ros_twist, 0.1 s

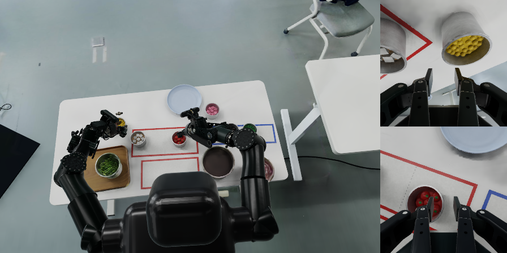R 474 -44 100, 35 24 -91, 34 -93 -11, 36. L 534 282 100, 51 -30 -81, 63 76 12, 35. Camera -36 -47 1313, 40 -1 -91, -7 -100 -2

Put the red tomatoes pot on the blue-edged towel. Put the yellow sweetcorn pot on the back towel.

right_twist: {linear: {x: -0.003, y: 0.003, z: -0.014}, angular: {x: 0.00, y: 0.00, z: 0.00}}
right_gripper: {position: 0.036}
left_twist: {linear: {x: 0.004, y: 0.007, z: 0.002}, angular: {x: -0.01, y: 0.00, z: 0.03}}
left_gripper: {position: 0.036}
